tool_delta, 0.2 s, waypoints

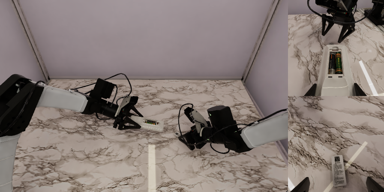R 176 629 487, -55 64 55, 74 7 66, 80. L -19 572 503, 91 38 -14, -15 -1 -99, 51. Camera 676, 0 66 75, 100 0 0

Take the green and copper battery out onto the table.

R541478490499490523501 L500500500500500500458
